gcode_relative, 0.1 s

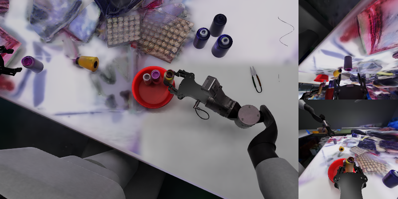R 393 -106 130, 16 97 -17, 99 -16 0, 33. L 258 430 118, 44 -37 -82, 64 77 0, 70. Camera 215 -142 856, 12 11 -99, 37 -93 -5

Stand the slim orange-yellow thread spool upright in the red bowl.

T1 G91 G1 X0.0 Y0.0 Z0.0 A0.0 B0.0 C0.0 S17.6
T2 G91 G1 X0.6 Y-0.3 Z0.7 A0.0 B0.0 C0.0 S70.5
